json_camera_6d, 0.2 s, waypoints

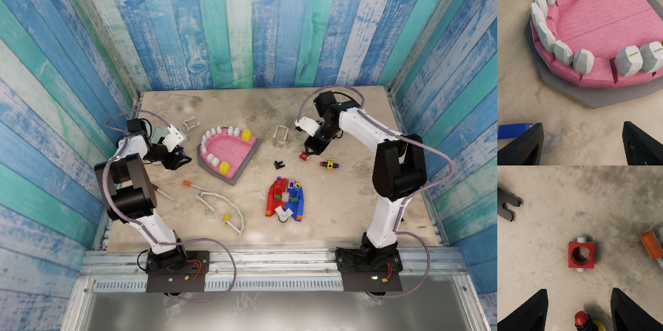R 230 -66 1007, -19 36 91, 59 -70 40, 45. L -233 -40 1000, 58 3 81, 59 68 -44, 58. Camera 924, -2 -50 -86
{"right": {"position": [0.230, -0.066, 1.007], "rotation": [-0.783, -0.617, 0.083, 0.592, -0.698, 0.403], "gripper": 0.045}, "left": {"position": [-0.233, -0.040, 1.000], "rotation": [0.560, -0.737, -0.379, 0.588, 0.675, -0.445], "gripper": 0.058}}

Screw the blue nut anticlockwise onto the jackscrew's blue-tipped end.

{"right": {"position": [0.230, -0.066, 1.007], "rotation": [-0.783, -0.617, 0.083, 0.592, -0.698, 0.403], "gripper": 0.046}, "left": {"position": [-0.270, -0.055, 1.012], "rotation": [0.535, -0.751, -0.386, 0.643, 0.659, -0.390], "gripper": 0.058}}
